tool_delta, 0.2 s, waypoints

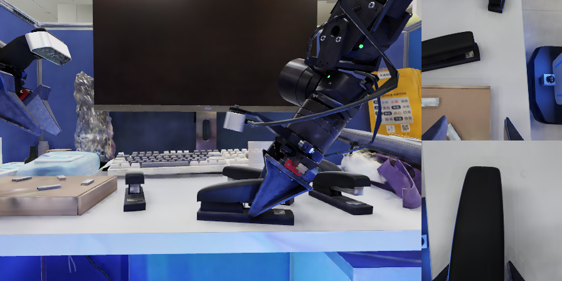R 60 96 359, -58 81 7, 13 1 99, 42. L -228 -1 382, 70 71 1, 3 -2 -100, 45. Camera 117, 0 4 100, 100 0 0

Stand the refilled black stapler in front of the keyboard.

R497501501500498500497 L500500500500500500501
